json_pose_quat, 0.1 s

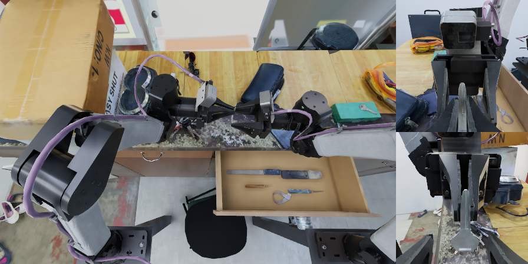R 343 -14 333, 9 100 -4, 100 -9 -2, 47. L 350 8 359, -8 -100 -1, -100 8 3, 7. Camera 110 90 797, 37 1 -93, 1 -100 -1
{"right": {"position": [0.343, -0.014, 0.333], "rotation": [0.474, -0.536, -0.480, -0.507], "gripper": 0.047}, "left": {"position": [0.350, 0.008, 0.359], "rotation": [0.522, 0.492, -0.515, 0.470], "gripper": 0.007}}

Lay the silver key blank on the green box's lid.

{"right": {"position": [0.348, -0.007, 0.335], "rotation": [0.474, -0.537, -0.479, -0.507], "gripper": 0.048}, "left": {"position": [0.351, 0.008, 0.363], "rotation": [0.521, 0.489, -0.516, 0.473], "gripper": 0.000}}
